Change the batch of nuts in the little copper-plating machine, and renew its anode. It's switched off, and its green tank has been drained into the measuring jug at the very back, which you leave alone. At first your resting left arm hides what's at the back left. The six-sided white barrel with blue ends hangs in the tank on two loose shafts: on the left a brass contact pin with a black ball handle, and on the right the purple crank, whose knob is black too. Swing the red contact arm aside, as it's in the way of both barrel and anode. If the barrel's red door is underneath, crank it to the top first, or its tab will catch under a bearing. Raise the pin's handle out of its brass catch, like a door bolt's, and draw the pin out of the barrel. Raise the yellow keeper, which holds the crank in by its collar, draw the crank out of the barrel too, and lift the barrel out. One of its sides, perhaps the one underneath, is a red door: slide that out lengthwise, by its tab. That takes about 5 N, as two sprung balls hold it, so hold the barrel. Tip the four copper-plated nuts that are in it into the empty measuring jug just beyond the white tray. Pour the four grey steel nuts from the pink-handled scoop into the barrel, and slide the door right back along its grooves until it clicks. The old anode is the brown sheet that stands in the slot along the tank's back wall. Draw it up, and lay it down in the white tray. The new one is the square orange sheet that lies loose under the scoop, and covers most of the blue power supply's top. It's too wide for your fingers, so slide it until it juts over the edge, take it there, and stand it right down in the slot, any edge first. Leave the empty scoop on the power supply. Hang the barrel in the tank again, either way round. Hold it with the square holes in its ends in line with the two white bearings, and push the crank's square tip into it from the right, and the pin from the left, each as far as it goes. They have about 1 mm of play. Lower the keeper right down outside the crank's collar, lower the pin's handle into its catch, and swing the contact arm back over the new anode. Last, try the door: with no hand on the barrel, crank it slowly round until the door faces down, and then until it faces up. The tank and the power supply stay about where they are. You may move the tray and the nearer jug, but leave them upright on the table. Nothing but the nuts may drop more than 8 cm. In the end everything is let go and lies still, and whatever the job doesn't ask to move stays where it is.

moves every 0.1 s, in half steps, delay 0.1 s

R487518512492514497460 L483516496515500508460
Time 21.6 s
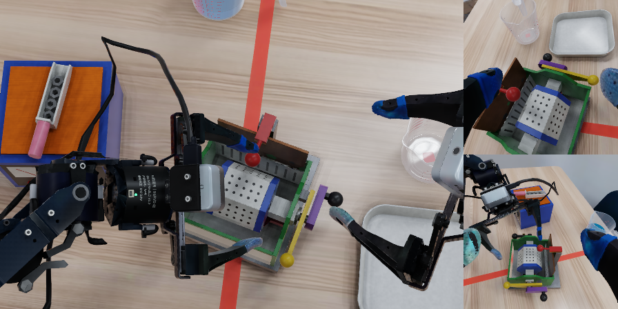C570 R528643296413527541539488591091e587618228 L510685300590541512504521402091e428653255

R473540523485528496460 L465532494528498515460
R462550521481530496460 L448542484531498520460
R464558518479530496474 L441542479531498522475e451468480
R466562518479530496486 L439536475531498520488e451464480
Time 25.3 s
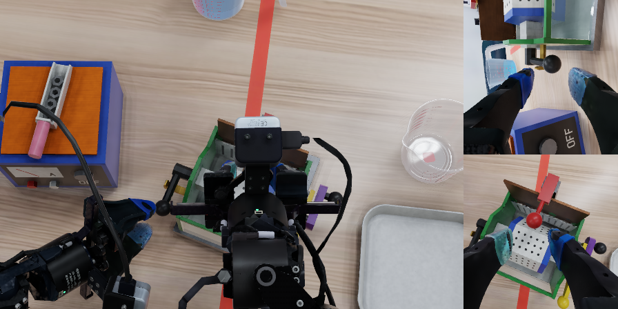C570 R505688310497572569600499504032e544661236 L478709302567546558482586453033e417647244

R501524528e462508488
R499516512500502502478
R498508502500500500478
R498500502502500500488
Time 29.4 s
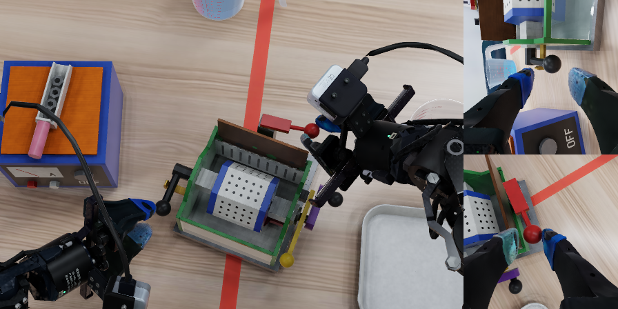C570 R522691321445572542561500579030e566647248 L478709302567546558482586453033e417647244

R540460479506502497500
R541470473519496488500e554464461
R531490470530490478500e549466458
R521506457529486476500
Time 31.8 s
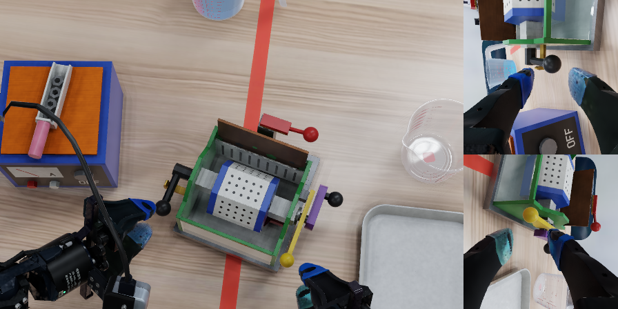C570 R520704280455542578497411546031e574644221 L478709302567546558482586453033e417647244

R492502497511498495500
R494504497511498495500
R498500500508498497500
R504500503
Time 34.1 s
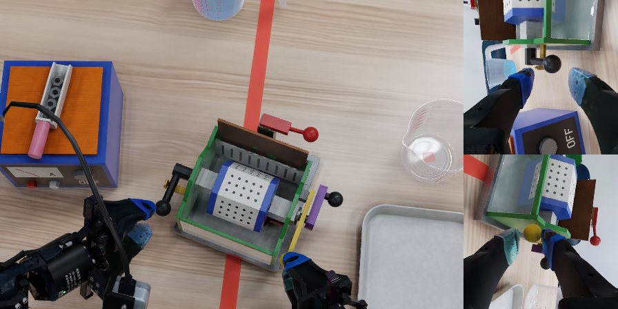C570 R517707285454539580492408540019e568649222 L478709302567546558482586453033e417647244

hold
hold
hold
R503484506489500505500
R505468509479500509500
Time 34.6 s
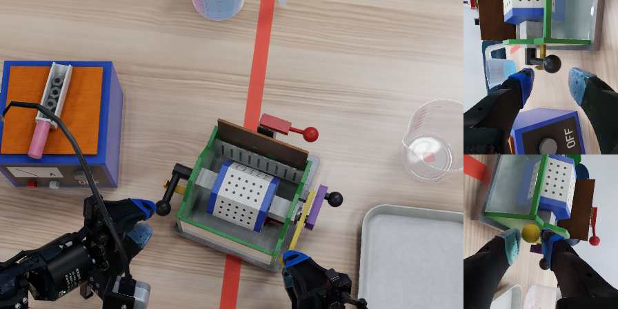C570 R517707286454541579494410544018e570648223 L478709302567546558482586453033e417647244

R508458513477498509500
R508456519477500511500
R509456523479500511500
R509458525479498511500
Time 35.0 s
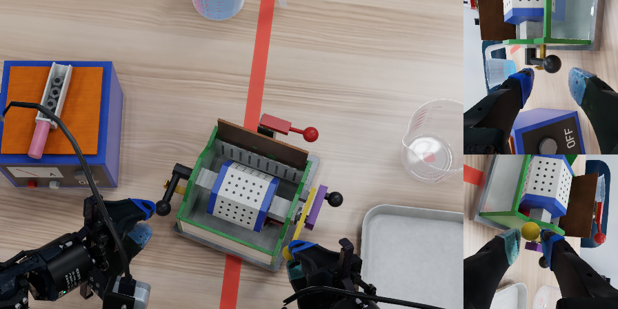C570 R518700288450552569500420561018e575643225 L478709302567546558482586453033e417647244

R512462529477498509500
R514462533479500509500
R512470529487500508500
R509480521493500505500
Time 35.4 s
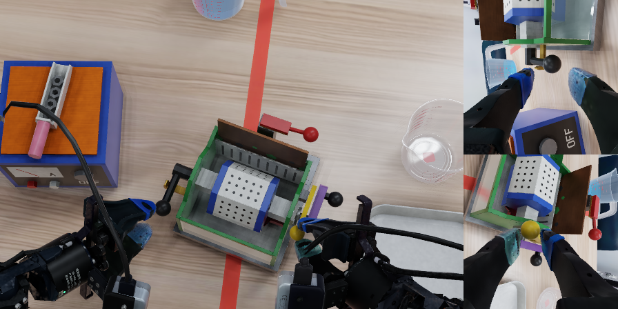C570 R521694293446559560505432573018e578640228 L478709302567546558482586453033e417647244

R508488515492500503500
R508488515492500503500
R508488517492500503500
R506490513
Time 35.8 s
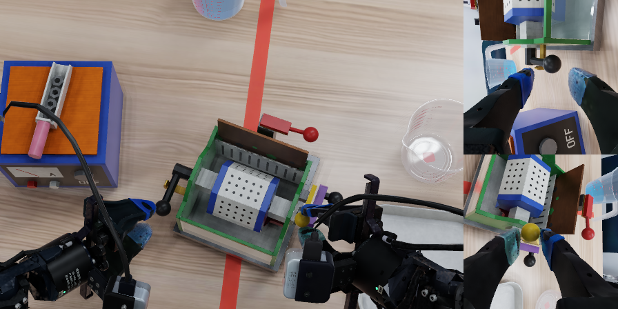C570 R521691295444562555507437578018e578639229 L478709302567546558482586453033e417647244

R505494509
R504498503
R504498502
R504498502
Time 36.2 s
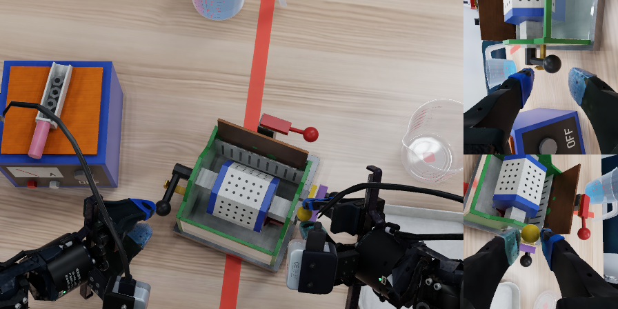C570 R521691296444562555507437577018e578639230 L478709302567546558482586453033e417647244

hold
hold
hold
R500500500498500500512
R500500500498500500512
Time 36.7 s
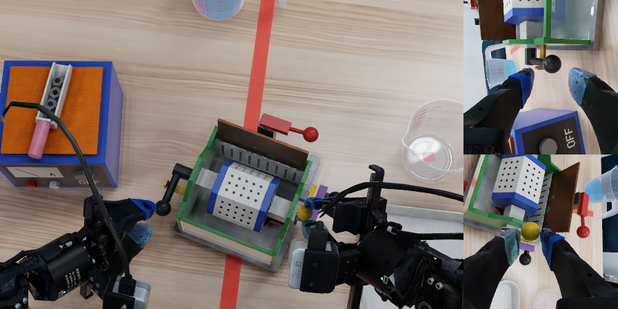C570 R522691296444562555507438578023e578638230 L478709302567546558482586453033e417647244

R500500502500500500506
hold
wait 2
R510488487
R521472473
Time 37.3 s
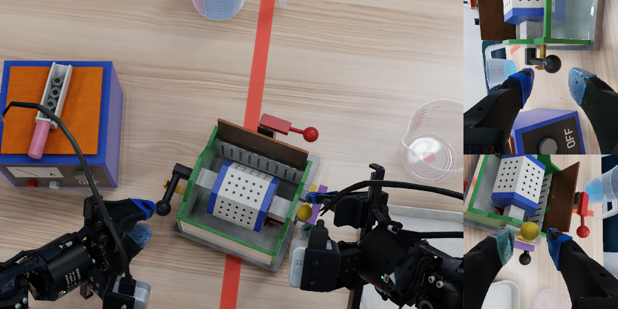C570 R523690296445562555507438578029e579637229 L478709302567546558482586453033e417647244

R536488480502512496500
R545514491503524492500
R537544504503524494500
R522554513506518497500
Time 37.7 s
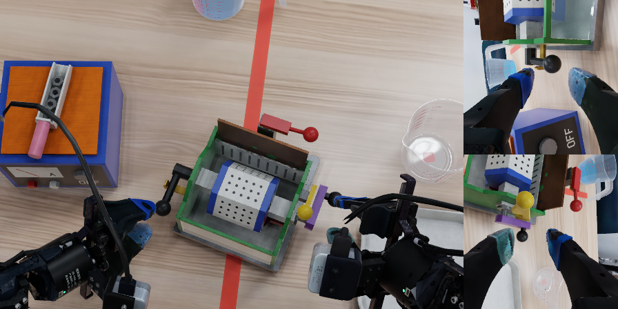C570 R530690296453561564514434574029e580635227 L478709302567546558482586453033e417647244

R514556516504514498500
R500534502500508500500
R498528500500506502500
R502530502502506500500
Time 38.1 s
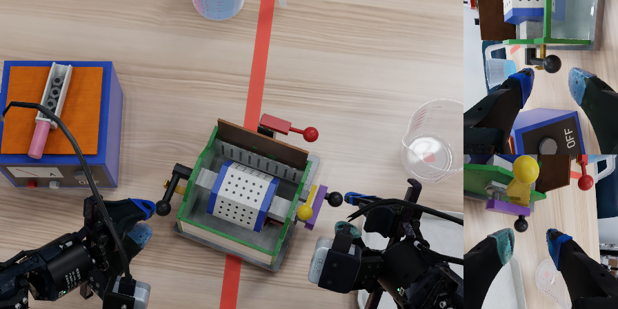C570 R532697299460559570519431570029e577640227 L478709302567546558482586453033e417647244

R502534498500508500500
R498526498500506502500
R498524496500504500500
R500522496
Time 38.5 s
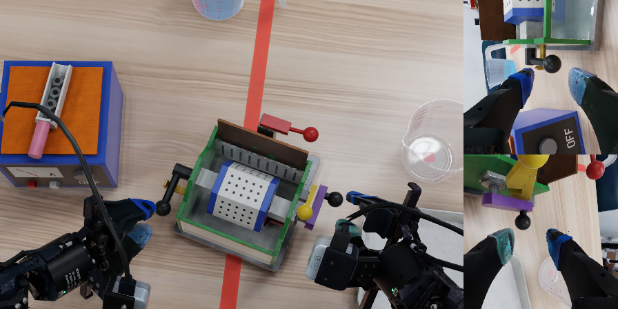C570 R533702300464558573522429567029e575643227 L478709302567546558482586453033e417647244

R498520496500504500500
R498518498
R498518496500504500500
R499514494
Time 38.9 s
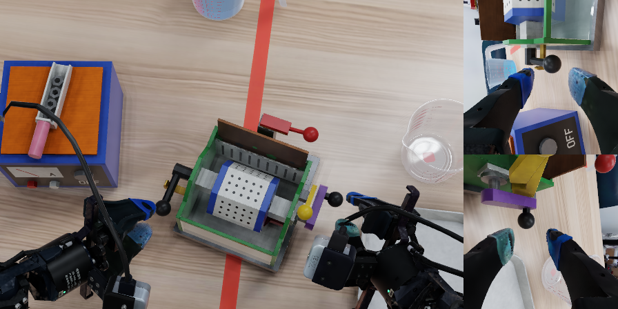C570 R534704301466558574524429566029e574644228 L478709302567546558482586453033e417647244

R495510493
R495508493
R497506492
R497506492
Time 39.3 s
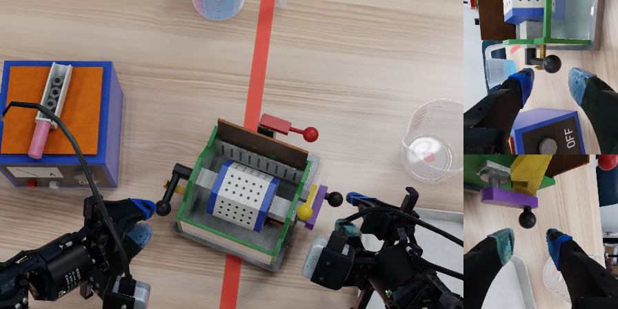C570 R534705301466557575524429566029e573645228 L478709302567546558482586453033e417647244

R495506493
R497504494
hold
hold
hold
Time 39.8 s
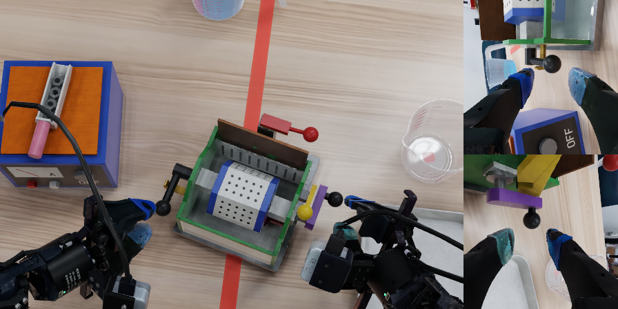C570 R533705300466558574524429566029e572646228 L478709302567546558482586453033e418647245

hold
R495508511 L509506507
R490514521 L516512514502500500500
R485516528 L522514517
R483512530502498504500 L522516517504502500500
R488506520502498504487 L516508512504502500484
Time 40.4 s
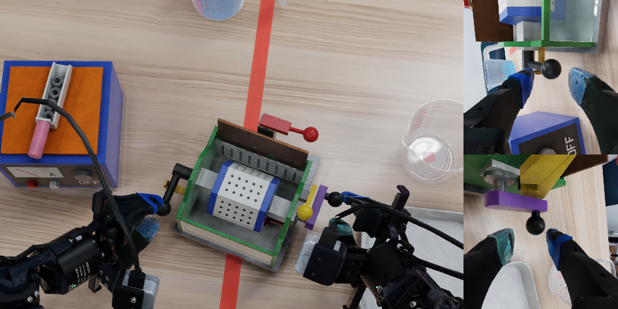C570 R532709303466558574524429567029e570648230 L481713305567546559481587454033e420649246

R495500511502500502487 L506502503502500500483
R497496504500500500493 L502498500500500500491
R498498502
R498498502
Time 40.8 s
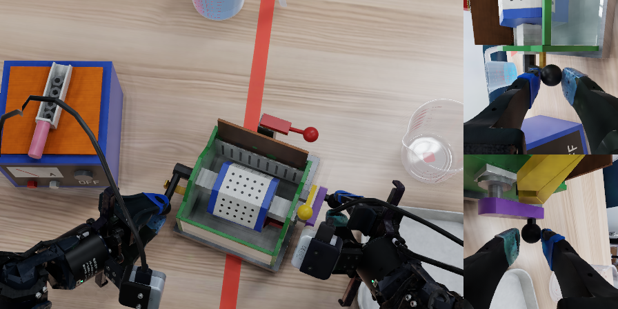C570 R531710304466558574525429566019e569649231 L482713306567545559482587455020e422651247

hold
R498498504 L502504496500498500507
R498498504 L505506493502496502500
R500484500 L506504497
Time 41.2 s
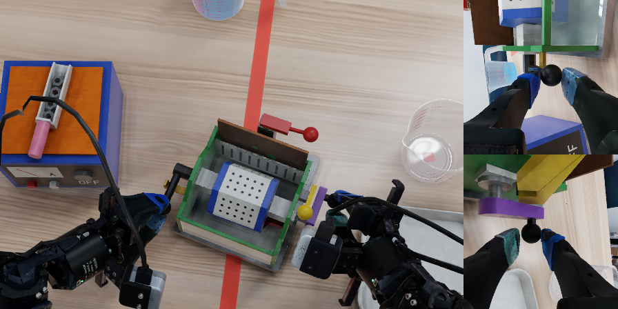C570 R531710304466558574524430567019e570649231 L482713306566544561481588456020e422651247

R500470498 L504504498
R499466492 L504502498
R499468488 L506502497
R496472480 L506502497
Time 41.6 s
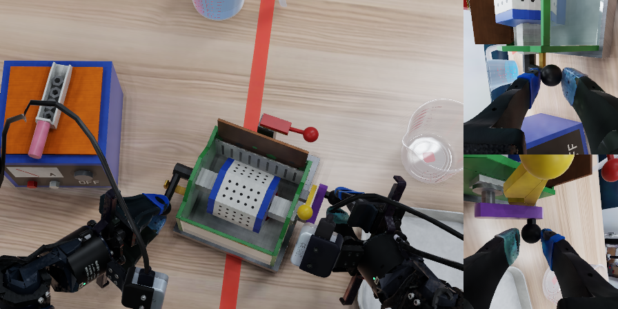C570 R531705304466558574524429567019e572647229 L482713306566544561482588456020e422651246

R493474479 L506502497
R491480473 L506502497
R488486467 L504502498
R488494465 L506502497
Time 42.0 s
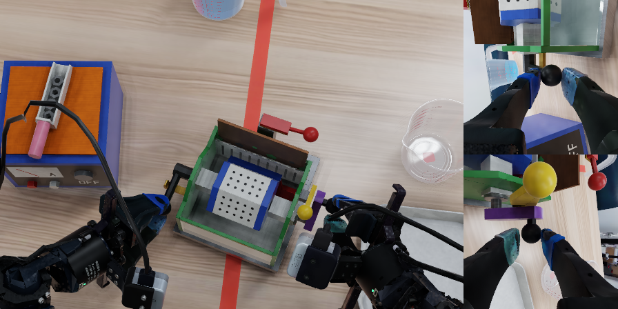C570 R529700299467558574524429566019e574644227 L482713306566544561482588456020e422651246

R488500463 L506502497
R486506465 L506502497
R484512464 L506502497
R486520465 L506502497
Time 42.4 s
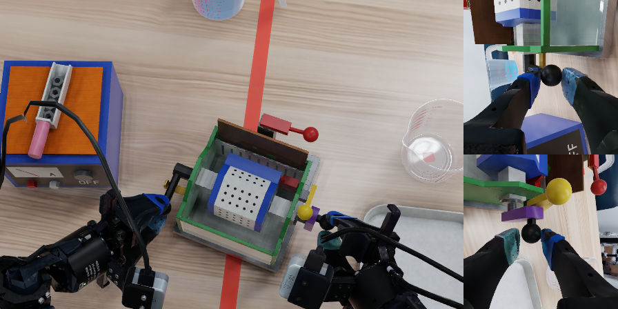C570 R527700294467557575524428565019e574643224 L482713306566544561482588456020e422651246

R488526465 L506502497
R488532469 L506502497
R486538471 L506502497
R489532479494498503500 L506502497
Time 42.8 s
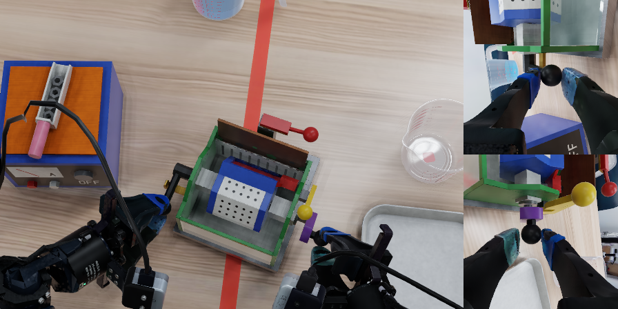C570 R525704290467557575525428565019e573644222 L482713306566544561482588456020e422651246

R495524491 L506502497
R496522497 L506502497
R498520498 L506502497
R498518500 L506502497
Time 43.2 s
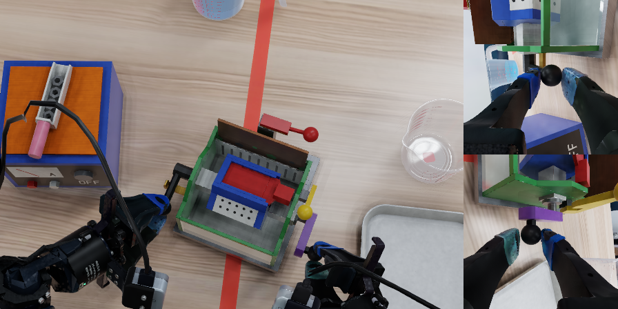C570 R525709288466558574525430566019e571646222 L482713306566544561482588456020e422651246

R498516500 L506502497
R500516502 L506502497
R500516502 L506502497
R500512502 L506502497
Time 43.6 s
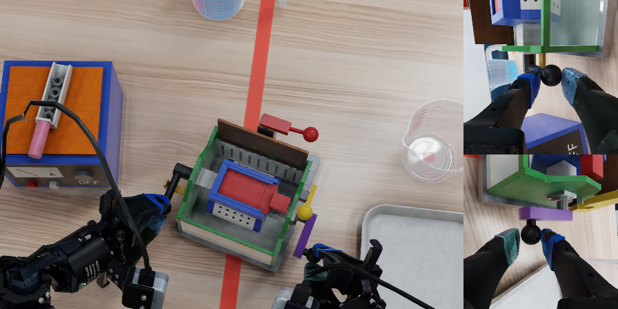C570 R525712289466558574525430567019e570648223 L482713306566544561482588456020e422651246

R498506500 L506502497
L506502497
L506502497
L506502497
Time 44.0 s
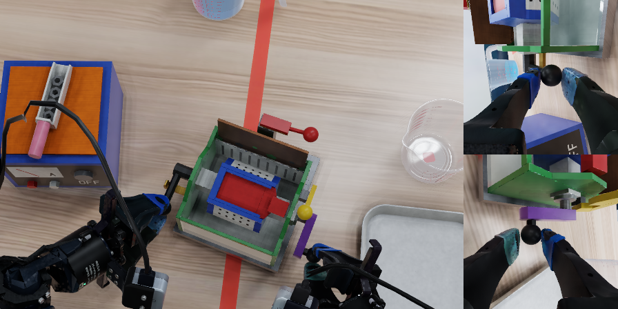C570 R525713289466558574525430566019e569648223 L482713306566544561482588456020e422651246

L506502497
L506502497
L506502497
L506502497
L506502497
L506502497
L505502495
L505502495
L504502498
L504502498
L506502497
L506502497
L506502497
L506502497
L506502497
L506502497
L506502497
L506502497
L506502497
L506502497
L506502497
L506502497
L506502497
L506502497
L506502497
L505502495
L506502497
L506502497
L504502498
L502490500488510497500
L500478502477520495500
L498474502473524495500
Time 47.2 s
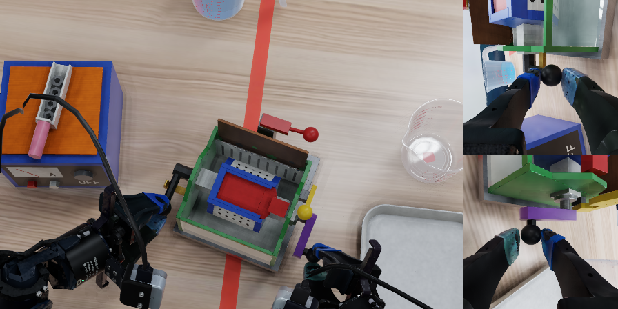C570 R525713289466558574525430566019e569649223 L482712306570548553480584449020e421649248

L501470506475522495500
L503468512475520495500
L502466518473518495500
L507464523473514495500
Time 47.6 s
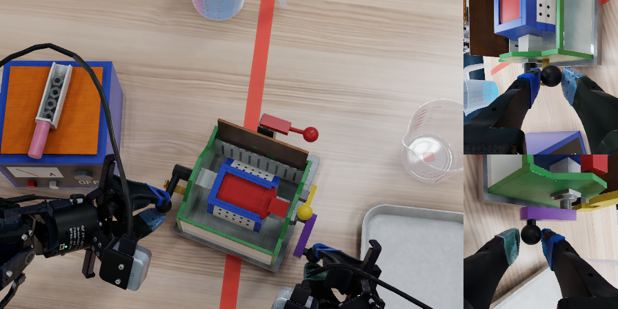C570 R525713289466558574525430566019e569649223 L482708305577557529473570434020e420646255

L510462529475512495500
L512464533477510495500
L514466537477506495500
L517468540477504497500
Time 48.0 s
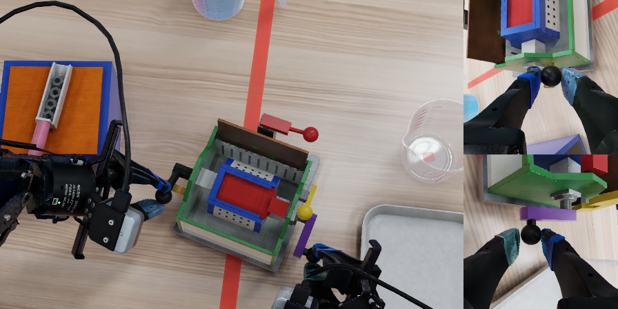C570 R525713289466558574525430566019e569649223 L482705306578562508467552422020e422644263

L520468546480502498500
L523472554488500499500
L523476554492500501500
L516484532
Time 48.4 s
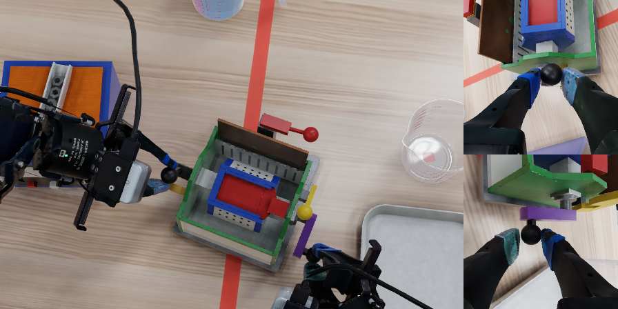C570 R525713289466558574525430566019e569649223 L485701312577564497465538414020e427643270

L503488524
L490492517e494480515
L484494516e492480513
L482492518506498499500
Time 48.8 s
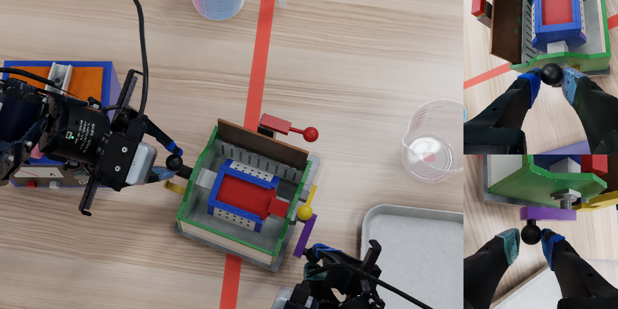C570 R525713289466558574525430566019e569649223 L485701314577564496464538415020e429642274

L484494514
L484494514
L482496514
L483496512
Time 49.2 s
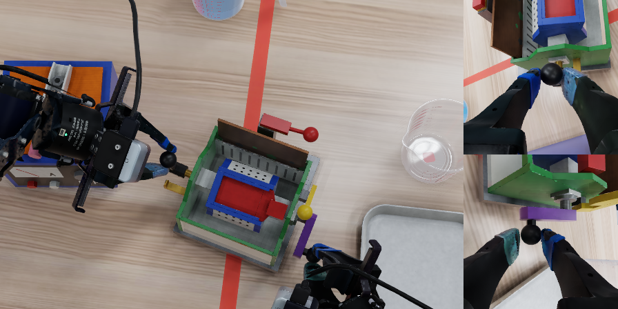C570 R525713289466558574525430566019e569649223 L483701315577563497465539415020e429641275

L487494512
L487494512
L489494511502498500514
L495494509
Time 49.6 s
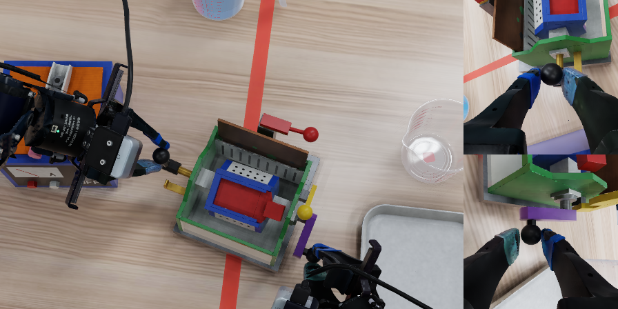C570 R525713289466558574525430566019e569649223 L482700317577564498465539415025e429640275

L497496504502500500496
L497498504502500500490
L497496504502500498494
L497498504
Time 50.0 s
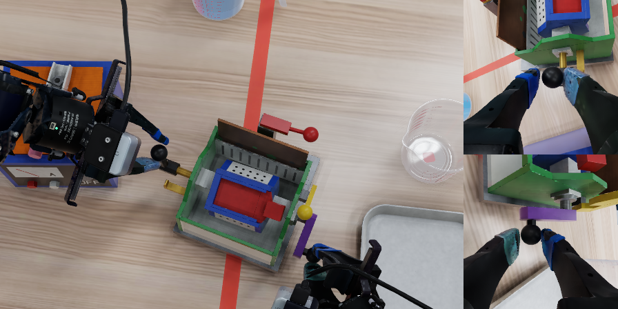C570 R525713289466558574525430566019e569649223 L481700317578563498465540415022e429640276

hold
hold
hold
hold
hold
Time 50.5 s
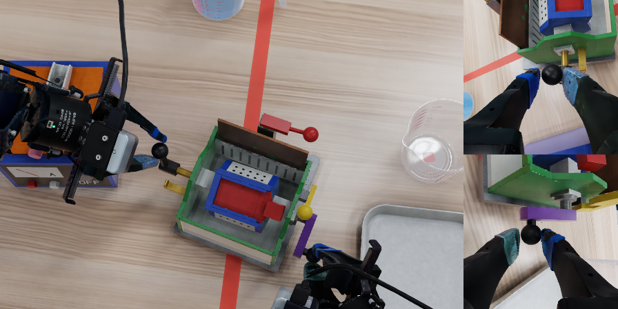C570 R525713289466558574525430566019e569649223 L481700318578563498466540415022e429640276

hold
hold
L500500500500500500514
L500500500500500500514
L485480496500496504536
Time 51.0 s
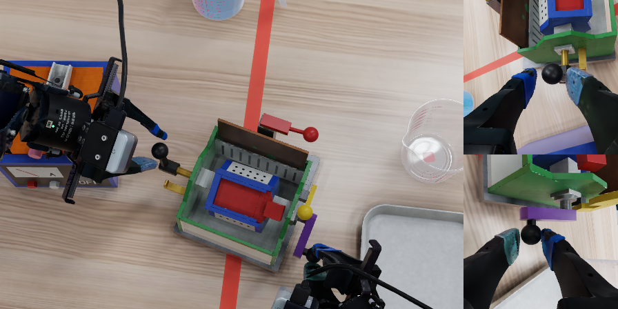C570 R525713289466558574525430566019e569649223 L481700318578563499466541415035e427639275

L473462491501494506530
L496458486504488514516
L524470479507480525500
L558484465507488521500e479482492
